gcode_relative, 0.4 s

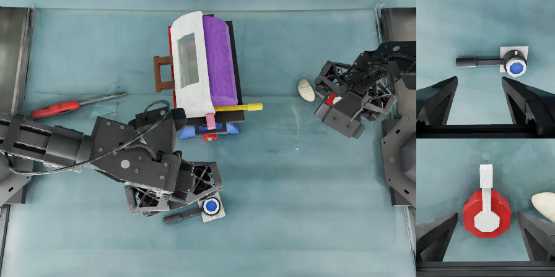R 131 -287 28, 0 0 -100, 53 85 0, 64. L -82 57 120, 0 0 -100, 27 -96 0, 48. Camera -155 2 783, 26 0 -97, 1 -100 0

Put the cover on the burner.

T1 G91 G1 X-0.2 Y-0.4 Z-0.9 A-0.2 B0.1 C0.0 S60.9
T2 G91 G1 X0.0 Y0.0 Z0.0 A0.0 B0.0 C0.0 S49.9
